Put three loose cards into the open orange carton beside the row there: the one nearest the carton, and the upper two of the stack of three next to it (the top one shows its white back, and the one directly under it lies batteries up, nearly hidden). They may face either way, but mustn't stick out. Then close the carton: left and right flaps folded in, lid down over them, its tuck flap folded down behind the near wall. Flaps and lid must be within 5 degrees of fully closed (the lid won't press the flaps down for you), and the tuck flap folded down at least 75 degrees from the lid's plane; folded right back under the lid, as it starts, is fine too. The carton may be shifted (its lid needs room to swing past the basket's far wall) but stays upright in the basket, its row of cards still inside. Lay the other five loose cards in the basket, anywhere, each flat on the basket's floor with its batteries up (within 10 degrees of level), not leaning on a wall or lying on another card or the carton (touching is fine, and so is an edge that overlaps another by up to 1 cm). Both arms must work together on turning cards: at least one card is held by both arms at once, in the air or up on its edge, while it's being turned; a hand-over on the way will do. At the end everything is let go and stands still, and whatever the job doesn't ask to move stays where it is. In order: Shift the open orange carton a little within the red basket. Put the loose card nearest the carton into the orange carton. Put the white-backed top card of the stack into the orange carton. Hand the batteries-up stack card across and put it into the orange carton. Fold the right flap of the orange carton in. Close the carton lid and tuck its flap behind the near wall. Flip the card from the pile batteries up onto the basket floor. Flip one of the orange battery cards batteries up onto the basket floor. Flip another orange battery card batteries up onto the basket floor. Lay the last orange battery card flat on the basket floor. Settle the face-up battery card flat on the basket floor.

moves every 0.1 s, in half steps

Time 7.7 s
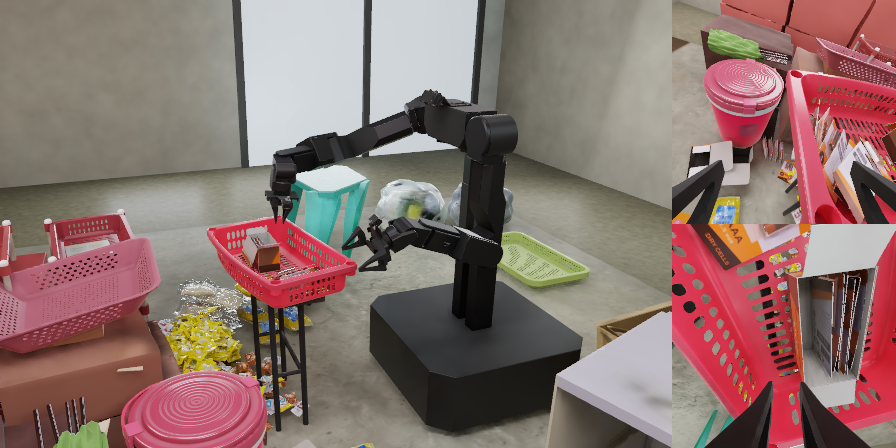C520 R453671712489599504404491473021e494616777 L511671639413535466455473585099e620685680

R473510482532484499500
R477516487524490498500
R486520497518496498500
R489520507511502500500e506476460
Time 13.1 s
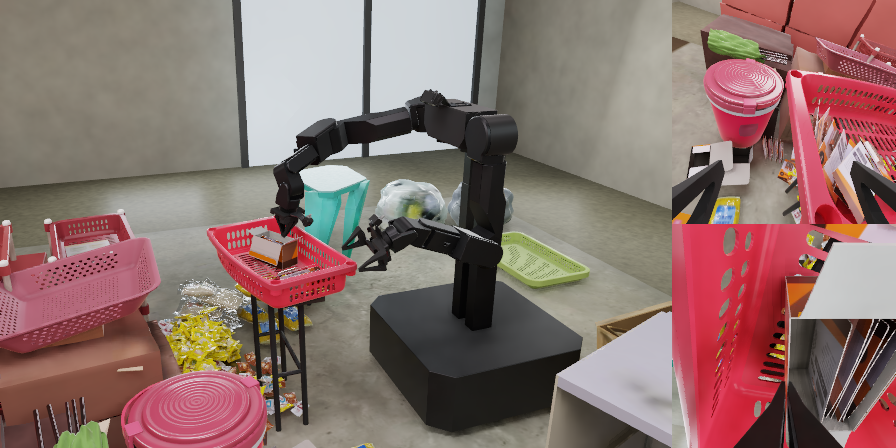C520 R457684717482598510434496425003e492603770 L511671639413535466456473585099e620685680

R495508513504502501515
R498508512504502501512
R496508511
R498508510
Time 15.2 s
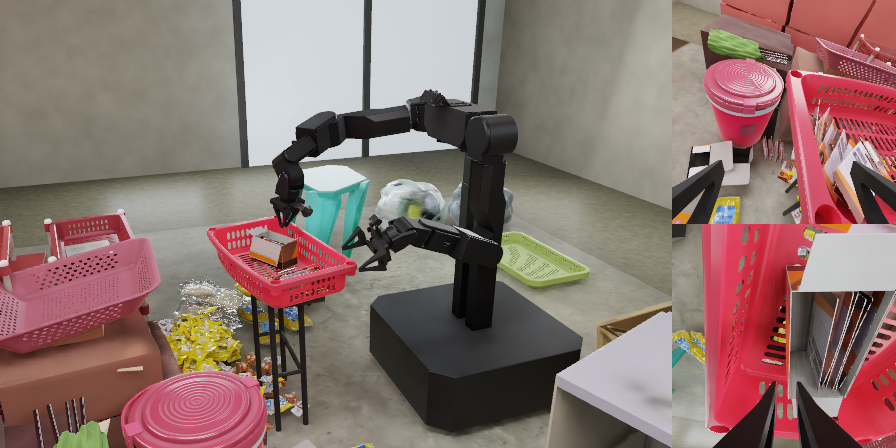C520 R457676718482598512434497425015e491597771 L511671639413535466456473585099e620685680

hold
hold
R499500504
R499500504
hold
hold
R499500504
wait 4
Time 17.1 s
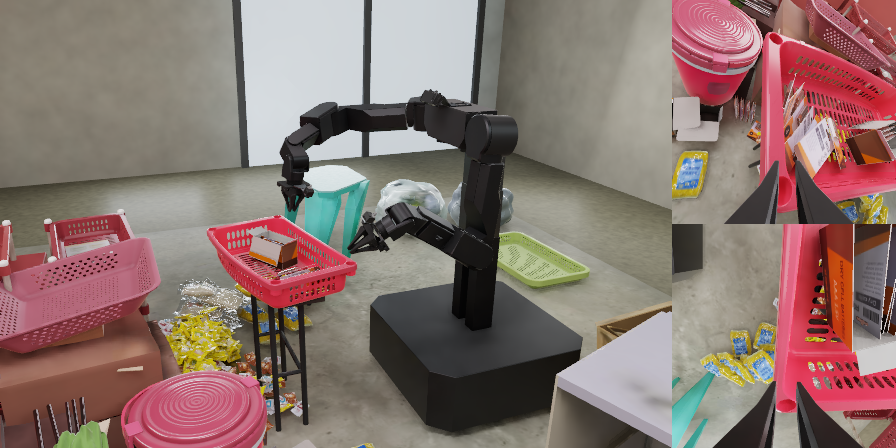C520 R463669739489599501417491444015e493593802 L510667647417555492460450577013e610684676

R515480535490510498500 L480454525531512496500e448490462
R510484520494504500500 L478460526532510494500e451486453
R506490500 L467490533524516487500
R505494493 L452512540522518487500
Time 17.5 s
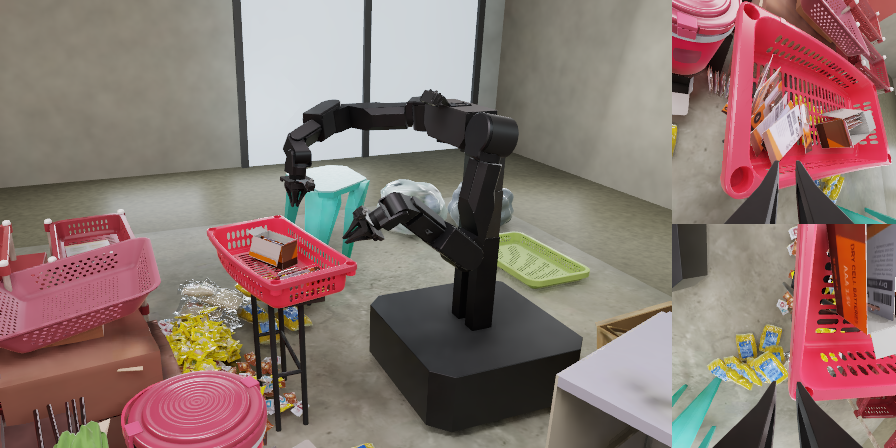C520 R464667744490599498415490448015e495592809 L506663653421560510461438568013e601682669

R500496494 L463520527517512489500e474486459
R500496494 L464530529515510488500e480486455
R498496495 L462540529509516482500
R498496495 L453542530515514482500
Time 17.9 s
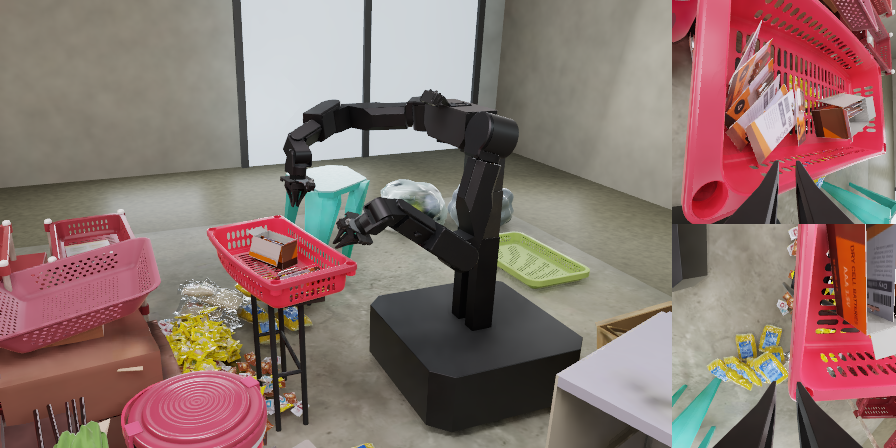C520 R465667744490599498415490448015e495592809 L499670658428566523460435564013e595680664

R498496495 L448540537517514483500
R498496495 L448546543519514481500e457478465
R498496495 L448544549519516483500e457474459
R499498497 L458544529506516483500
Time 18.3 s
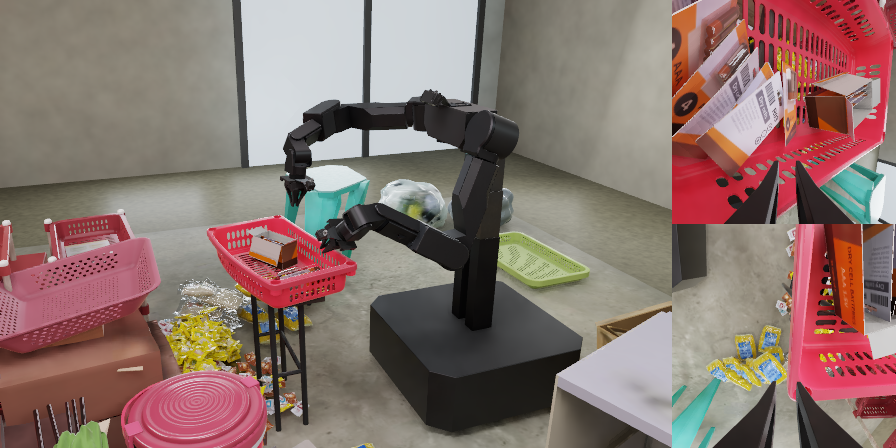C520 R464666744489599498415490448015e495592809 L490678668439570538459432560013e587676660

L466540513510508484500
L468534518510506489500
L470526523510506491500e473480473
L480512525508506495500e481480470
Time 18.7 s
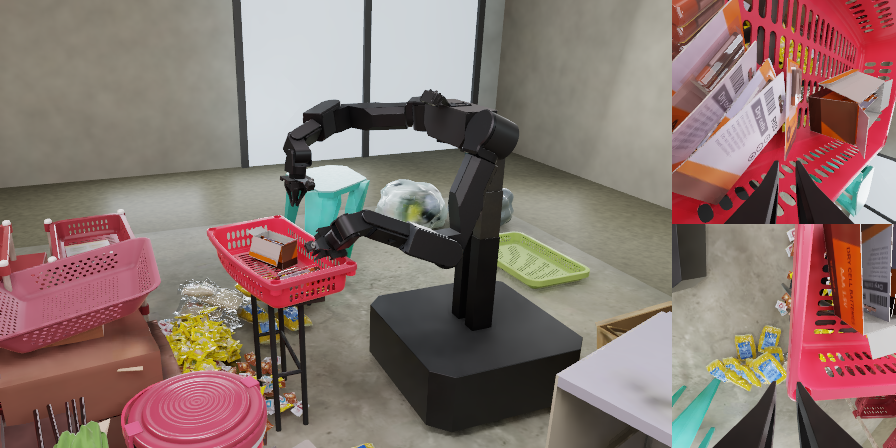C520 R464666744489599497415490448015e495592809 L484684672446571546457430557013e583674658

L487512506497506497500
L489512490
L489514500
L487508506503502497500e488486479
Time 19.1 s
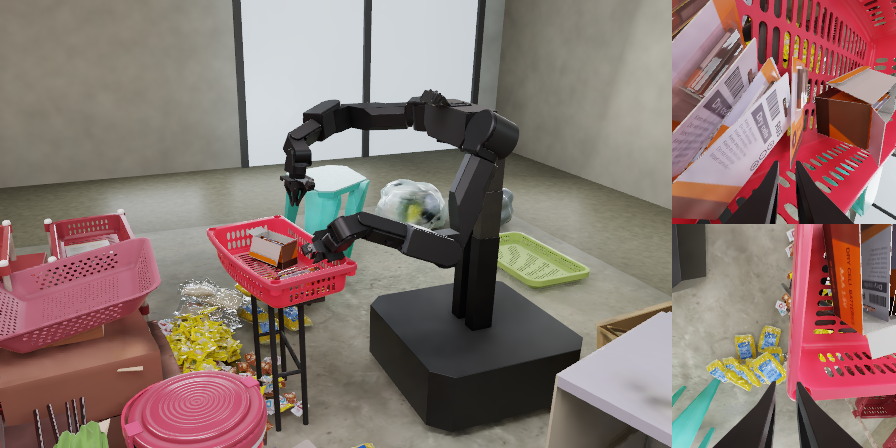C520 R464666744489599497415490448015e495592809 L483687673447572546456431557013e581672656

L486504510e487484476
L488504498
L493506495
L492508499
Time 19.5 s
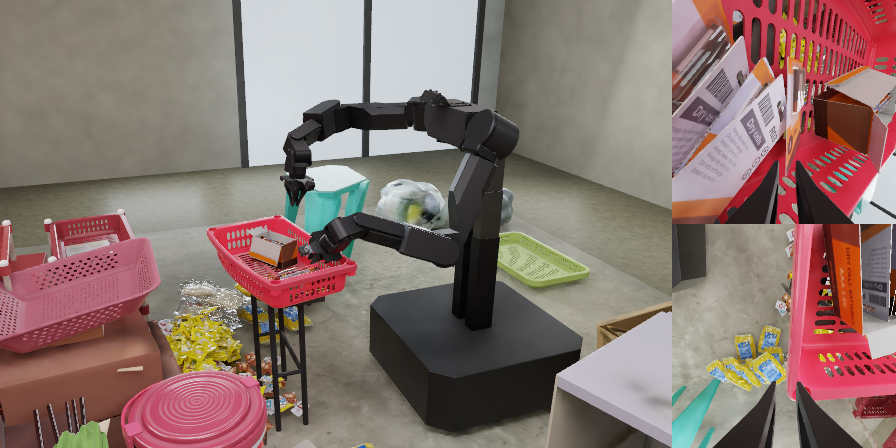C520 R464666744489599497415490448015e495592809 L481689674448572546456432558013e580671654

L494504500
L495500502e496492488
L495494502e496492488
L498496495
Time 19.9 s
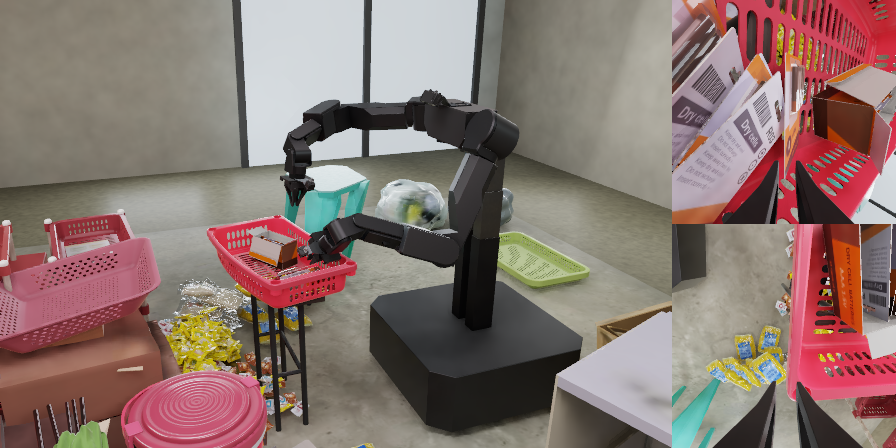C520 R464666744489599497415490448015e495592809 L481689675448572547456431557013e580671654

L498496489
L497494490
L497496490
L496496494
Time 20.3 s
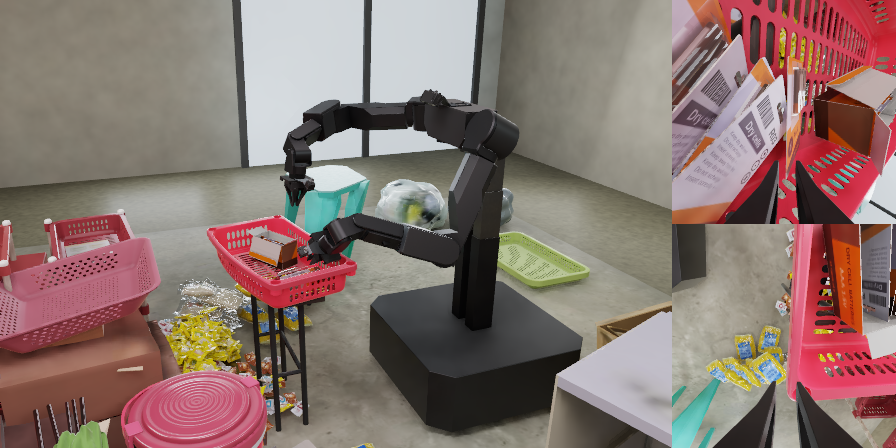C520 R464666744489599497415490448015e495592809 L481689675448572546456431558013e580671653

L497496497
L497496497
L497496497
L497498497
L497498497
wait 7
L491512507
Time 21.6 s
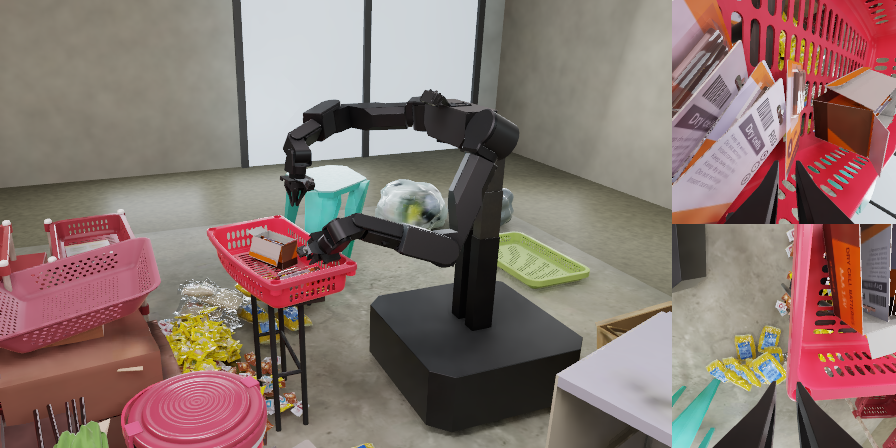C520 R464666744489599497415490448015e495592809 L480689674448572546456431558013e579670653

L484522515502500501500
L489522519
L488518528
L484512533
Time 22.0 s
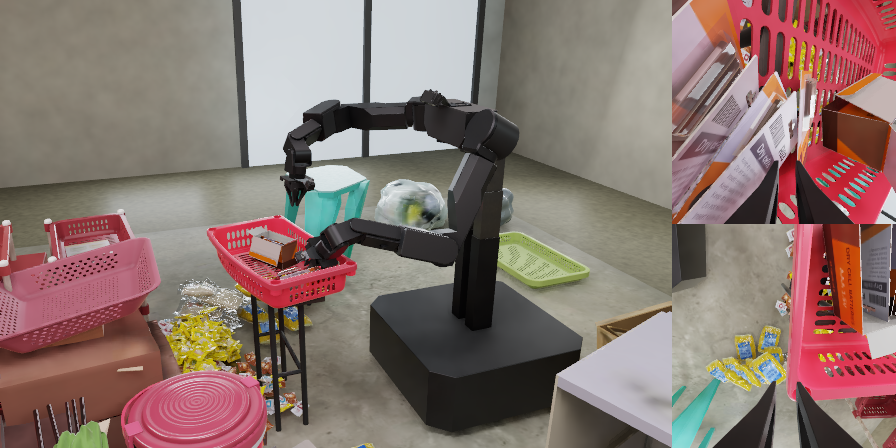C520 R464666744489599497415490448015e495592809 L478693674448573545455432558013e578670653

L484510533506502500500
L487506529506502500500
L489506526
L489504526
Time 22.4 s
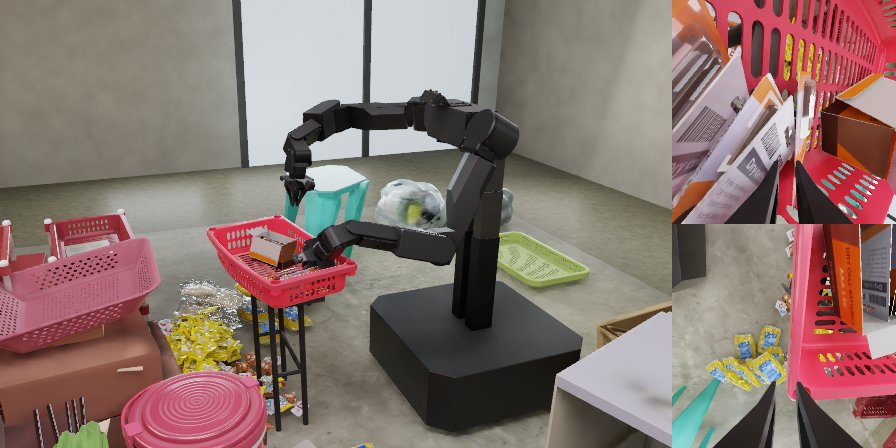C520 R464666744489599497415490448015e495592809 L476695676448572546455431557013e577670655

L488506528
L491506524
L493506525
L496506524
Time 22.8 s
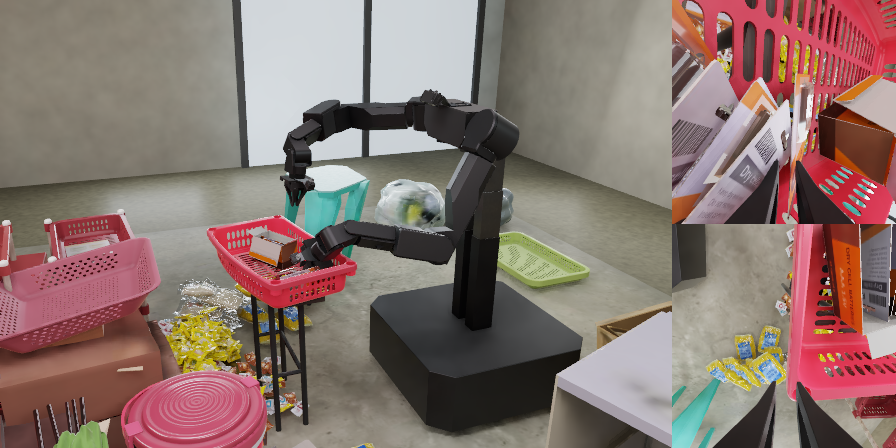C520 R464666744489599497415490448015e495592809 L474695677447572546456431557013e576670656

L498506523
L499506521
L499506521
L499506521
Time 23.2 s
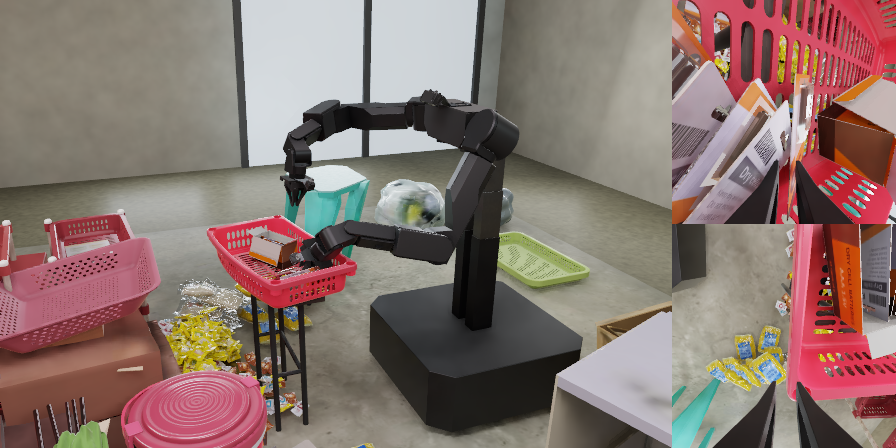C520 R464666744489599497415490448015e495592809 L474695677447571546456431557013e575670656

L499506521
L499504521
L500504517
L502500507
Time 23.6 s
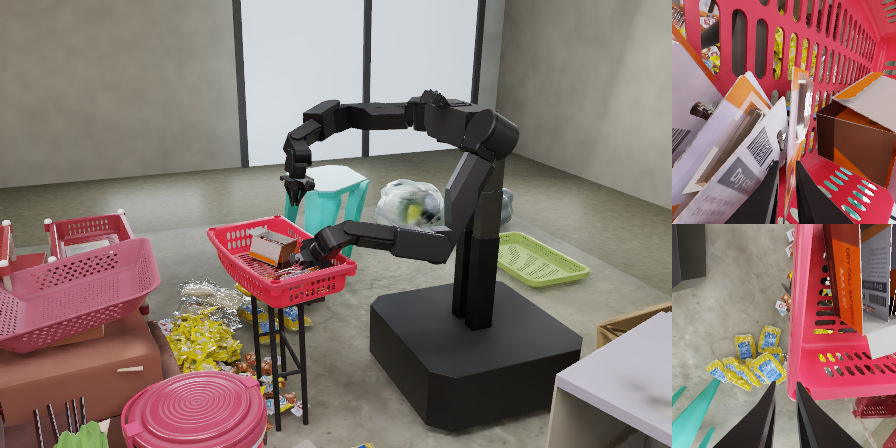C520 R464666744489599497415490448015e495592809 L474696679448571547456430557013e575670657

L502500505
L502500505
L502500505
L502498505
L502500505
L501498504
L501498504
L501498504
L501498504
L501500504
L503500503499500502487
L504502501499502502487
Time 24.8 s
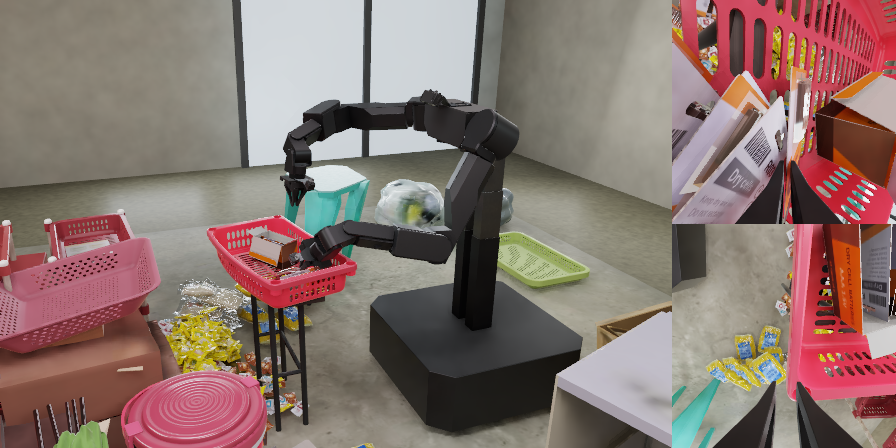C520 R464666744489599497415490448015e495592809 L474696679448571547456430557005e575670657

hold
hold
L499492502
L499482504
L495476509
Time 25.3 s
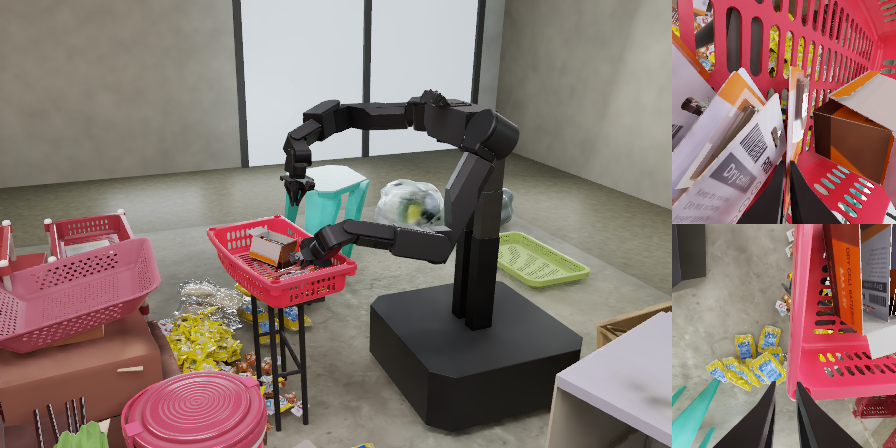C520 R464666744489599497415490448015e495592809 L474695680448571548456430556004e575670657

L491476512
L490456509
L492436504
L497414490495498509498
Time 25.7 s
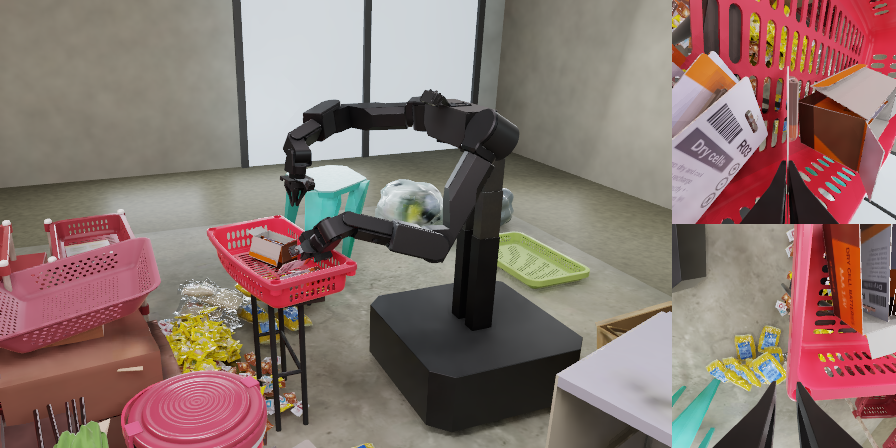C520 R464666744489599497415490448015e495592809 L475688682450571550454430555002e573668657

L497402478491496512500
L503382467490494516500
L509374452487492519500
L507380451484496520499e492462433
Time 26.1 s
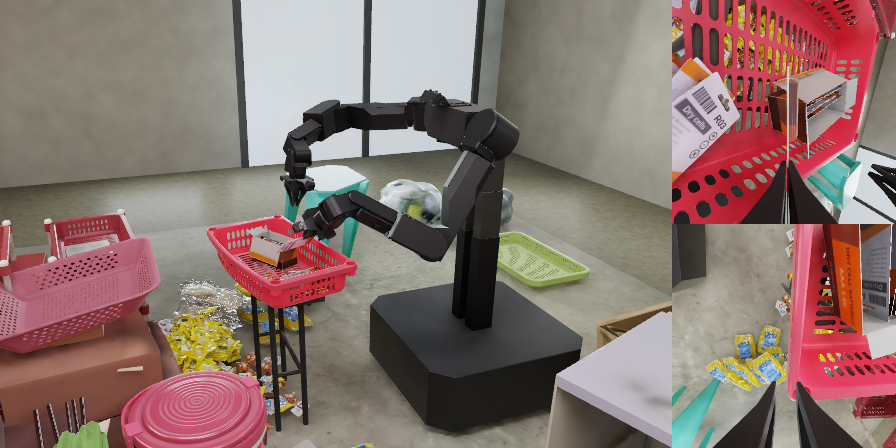C520 R464666744489599497415490448015e495592809 L476669679445569547457428555002e571666653

L505392462483500517499e487452429
L497424490483516513499
L486450514480524510499
L482480532480530503499
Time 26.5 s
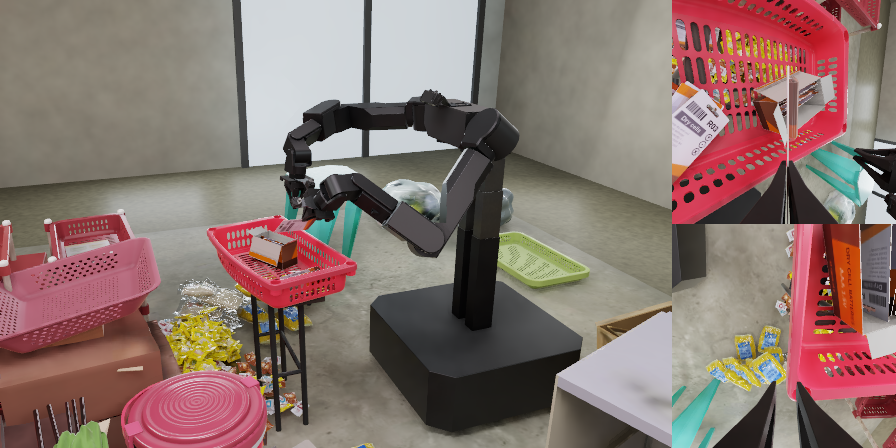C520 R464666744489599497415490448015e495592809 L476656681445570546470432567002e566657644

L475490529478532503499e462438459
L473496527479530499499e460430458
L474496512472528501499
L472494518478530501499
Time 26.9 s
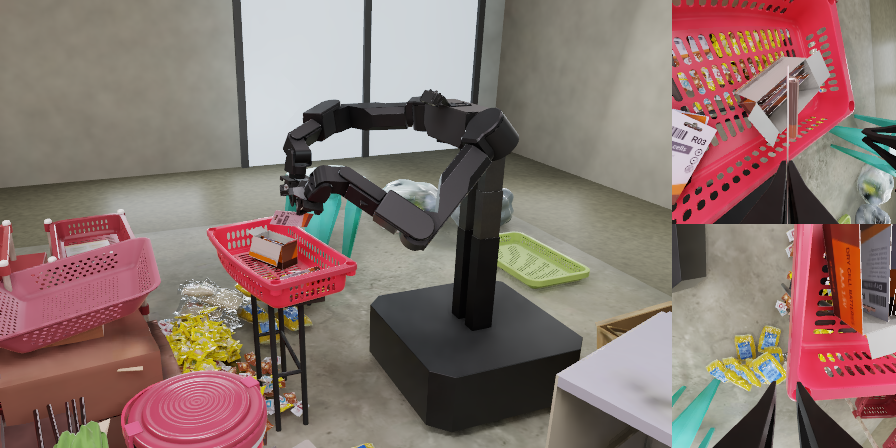C520 R464666744489599497415490448015e495592809 L471655689456576548490443581002e558646640

L473496527478530501499
L471494534479530499499e450428492
L471490545480532501499e445420499
L469488533473532503499
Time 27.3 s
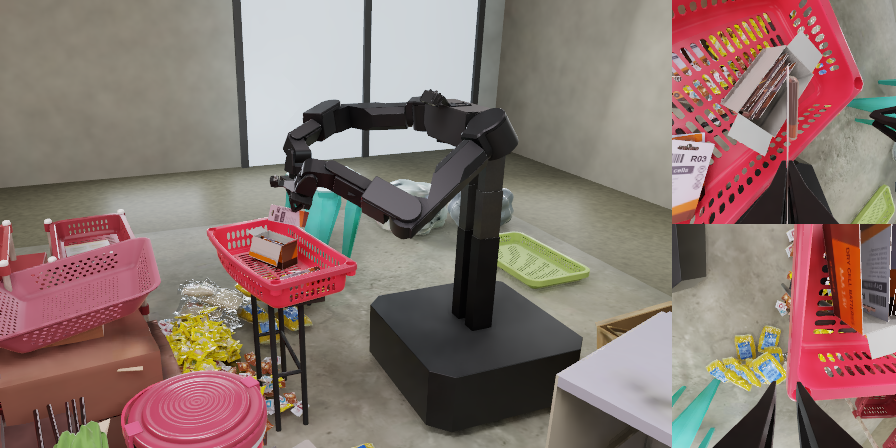C520 R464666744489599497415490448015e495592809 L467655697467583545511456589002e549634640

L471492532479532499499
L471494540481532500499
L470494542481530500499e450426533
L471492539479530499499e449418535
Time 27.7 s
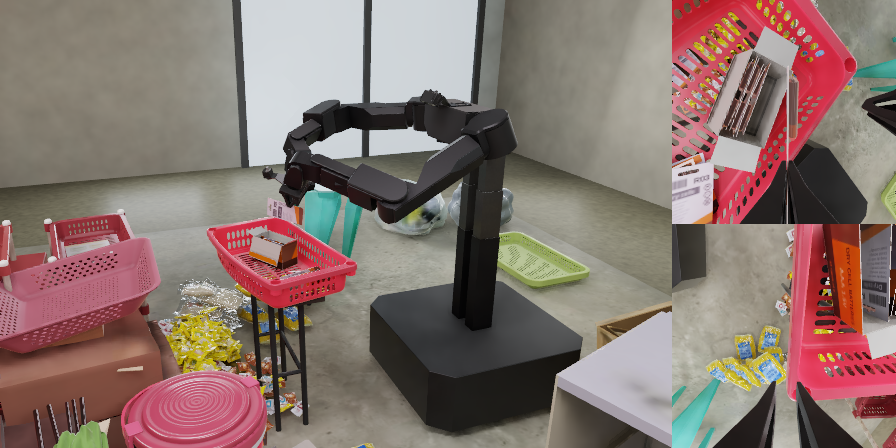C520 R464666744489599497415490448015e495592809 L463654707478588541534467588002e540623646

L466490528473530503499
L466488535480530501499
L469494538481530500499
L472498524478526503499e466430554
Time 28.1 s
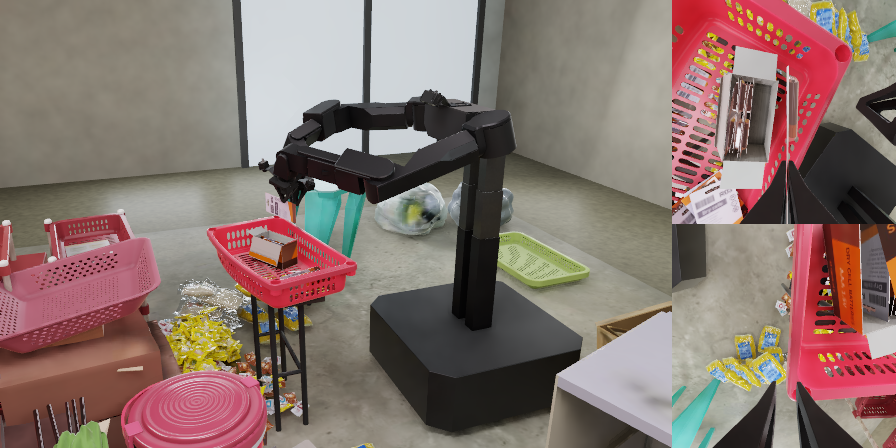C520 R464666744489599497415490448015e495592809 L458653715486593534556479580002e532611656

L478500509475522506499e474432542
L487512476473514511499
L494522470480506514499
L500524470481506510499
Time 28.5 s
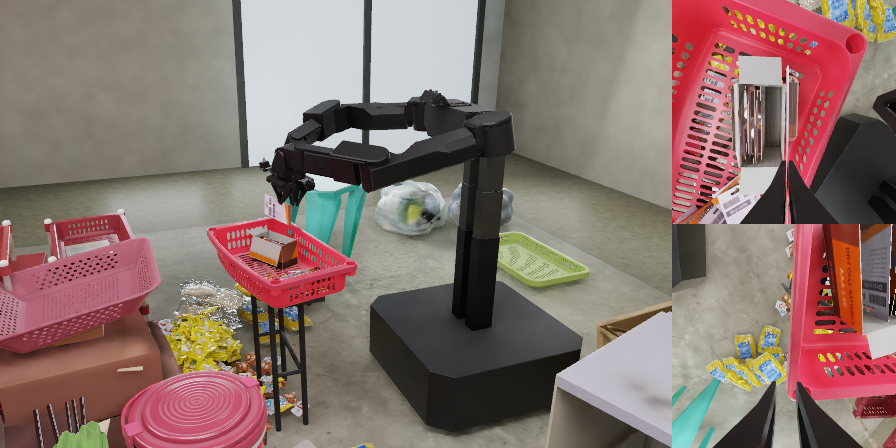C520 R464666744489599497415490448015e495592809 L456655715483596522564494576002e529604660

L503520474489504507499e503486486
L498520476492500505499e502486488
L503516475493500502499
L494502481
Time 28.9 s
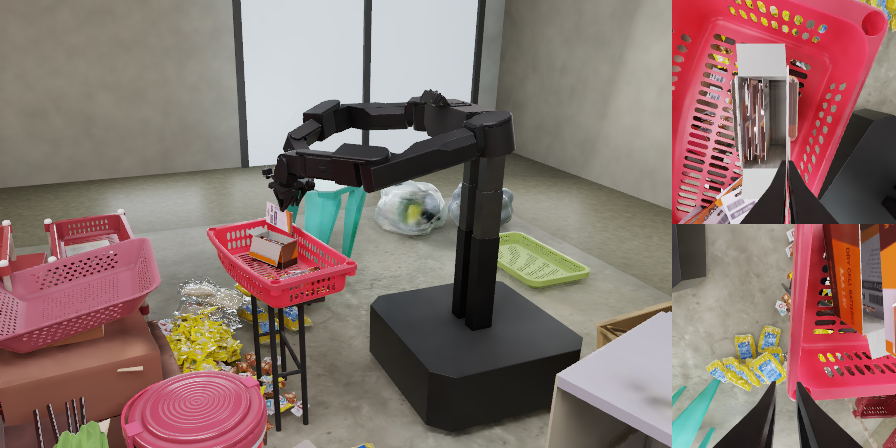C520 R464666744489599497415490448015e495592809 L457661714482597518566498575002e529604660

L496504482
L496508482
L498512482e500492494
L497510480e500488494
